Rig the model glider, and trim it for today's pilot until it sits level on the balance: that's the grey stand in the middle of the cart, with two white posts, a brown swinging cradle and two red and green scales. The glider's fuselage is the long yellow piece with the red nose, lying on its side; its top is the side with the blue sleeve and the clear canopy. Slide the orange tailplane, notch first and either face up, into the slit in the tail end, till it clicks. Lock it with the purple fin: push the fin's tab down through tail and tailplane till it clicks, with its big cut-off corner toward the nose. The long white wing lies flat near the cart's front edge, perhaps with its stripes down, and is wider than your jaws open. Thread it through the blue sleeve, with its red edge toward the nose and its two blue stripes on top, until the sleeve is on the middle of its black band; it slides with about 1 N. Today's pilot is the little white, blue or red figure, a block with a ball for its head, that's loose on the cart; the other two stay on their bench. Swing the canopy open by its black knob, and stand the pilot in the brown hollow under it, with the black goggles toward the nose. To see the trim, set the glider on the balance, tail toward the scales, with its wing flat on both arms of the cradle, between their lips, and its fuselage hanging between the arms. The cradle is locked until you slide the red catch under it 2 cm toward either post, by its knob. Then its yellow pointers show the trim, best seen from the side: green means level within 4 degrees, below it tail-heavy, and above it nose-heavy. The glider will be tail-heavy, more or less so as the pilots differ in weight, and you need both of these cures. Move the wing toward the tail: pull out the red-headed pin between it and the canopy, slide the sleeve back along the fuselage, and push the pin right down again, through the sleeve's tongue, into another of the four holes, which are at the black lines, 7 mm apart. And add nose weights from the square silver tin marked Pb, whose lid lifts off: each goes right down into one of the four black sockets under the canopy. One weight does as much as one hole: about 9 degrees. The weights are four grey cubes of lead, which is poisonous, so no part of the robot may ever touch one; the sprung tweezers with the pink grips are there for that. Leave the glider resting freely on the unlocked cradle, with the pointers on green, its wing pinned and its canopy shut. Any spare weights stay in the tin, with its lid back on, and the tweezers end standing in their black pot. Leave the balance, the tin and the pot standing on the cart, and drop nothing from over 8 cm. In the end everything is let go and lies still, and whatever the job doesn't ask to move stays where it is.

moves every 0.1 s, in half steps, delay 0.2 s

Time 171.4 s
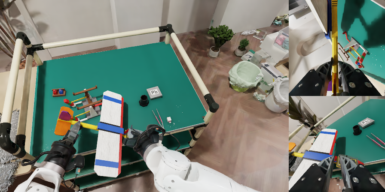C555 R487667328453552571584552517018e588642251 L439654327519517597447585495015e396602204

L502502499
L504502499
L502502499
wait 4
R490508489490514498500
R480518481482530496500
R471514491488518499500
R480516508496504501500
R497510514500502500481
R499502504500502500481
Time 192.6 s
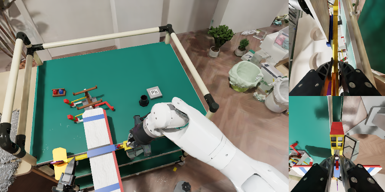C555 R484678316448586498529515405015e578633268 L435676301515490598484598512015e402620198

R500506500
hold
hold
hold
hold
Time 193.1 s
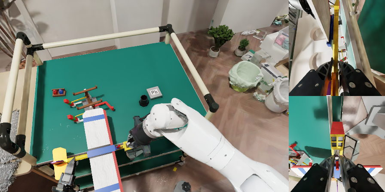C555 R484679316448586498529515405015e577633268 L435676301515490598484598512015e402620198

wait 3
R500498498
R501496496
R501496496
hold
R502504500
R502508500
R502506500
hold
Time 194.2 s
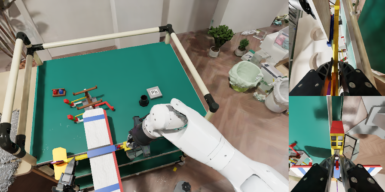C555 R484679316448586498529516405015e577633268 L435676301515490598484598512015e402620198

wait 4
R500496498
R500492498
R500492498
R500494500
R500496502
R500496502
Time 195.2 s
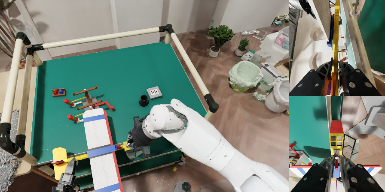C555 R484679315449586498529515405015e577633268 L435676301515490598484598512015e402620198

R500496502
R500496502
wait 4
R500502500
R500506498
R500508500
R500510500
R498512500
R499512498
R499510498
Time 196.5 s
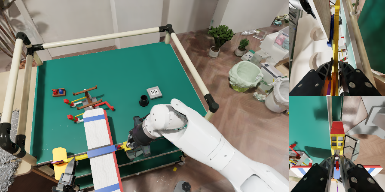C555 R484679316448586499529516405015e577633268 L435676301515490598484598512015e402620198

R499506498
R499504498
R499504498
R499504498
hold
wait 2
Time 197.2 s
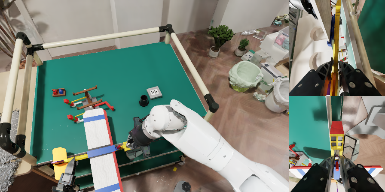C555 R484681316448586498529515405015e577633267 L435676301515490598484598512015e402620198

hold
R500500500500500500514
R500500500500500500507
hold
hold
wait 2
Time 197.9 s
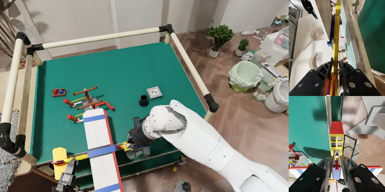C555 R484681316448586498529515405022e578633267 L435676301515490598484598512015e402620198

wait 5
R516476500
R533450498
R538444503
R545454494502502500508
R556464480502502500508
R552474479502500500505
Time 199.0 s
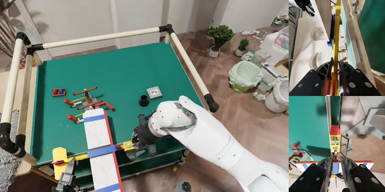C555 R491672314449586498529515405024e583631267 L435676301515490598484598512015e402620198

R525488489 L491482522501498496490
R507496497 L483466545502494492490
L486466542503494495490
L488466540504496493490
L486462550502494490490
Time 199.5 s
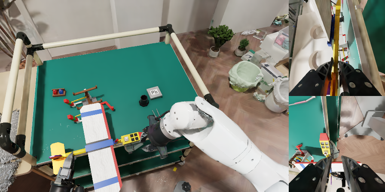C555 R497669312449586499529516406029e590630265 L432671307512489599486598513015e402619199

L488464542504494493490
L490466541504496493490
L487466548502496492490
L486466542503496495490
L484470543503494495490
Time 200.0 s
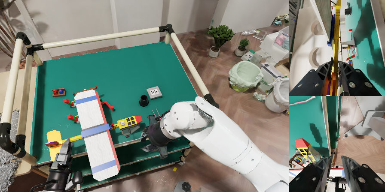C555 R497669312448586499529516406029e590630265 L429663318506487599493599514015e402619202

L481472555500494492490
L485472546501496494490
L483478547499496494490
L478486559496496491490
L481482547499496494490e510510517
